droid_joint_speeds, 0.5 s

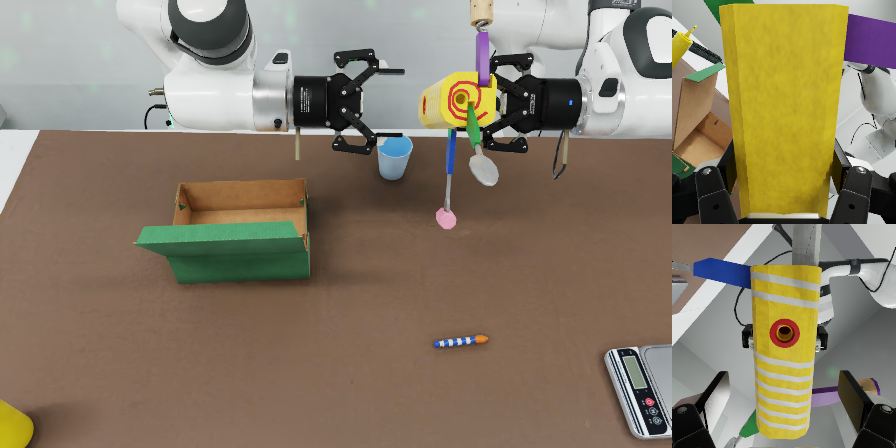R joints -16 -7 40 -124 106 109 103, 459 61 376, -1 100 -2, -72 1 70, 88. L joints -15 -14 10 -132 -88 92 74, 465 143 381, 0 -100 0, -70 -1 71, 69. Camera 1064 -33 896, -59 -1 -81, -1 100 0

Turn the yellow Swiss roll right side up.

[0.02, 0.00, -0.02, 0.00, 0.01, 0.01, -0.01, 0.00, 0.00, 0.00, 0.00, 0.00, 0.00, 0.00, 0.00, 0.67]
